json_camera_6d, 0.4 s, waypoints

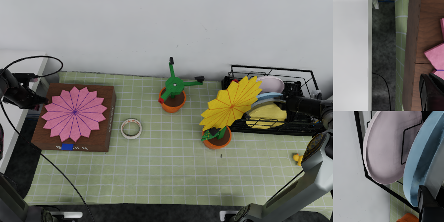R 446 -44 861, -26 -22 94, -6 98 21, 9. L -500 -14 821, -8 35 93, 100 3 7, 0. Camera 893, 8 -47 -88
{"right": {"position": [0.446, -0.044, 0.861], "rotation": [0.964, 0.006, 0.266, -0.065, 0.975, 0.212], "gripper": 0.009}, "left": {"position": [-0.500, -0.014, 0.821], "rotation": [0.005, -0.938, 0.348, 0.997, 0.031, 0.069], "gripper": 0.000}}

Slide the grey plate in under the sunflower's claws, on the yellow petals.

{"right": {"position": [0.447, -0.056, 0.837], "rotation": [0.968, -0.013, 0.252, -0.072, 0.943, 0.326], "gripper": 0.005}, "left": {"position": [-0.500, -0.014, 0.821], "rotation": [0.005, -0.938, 0.348, 0.997, 0.031, 0.069], "gripper": 0.000}}
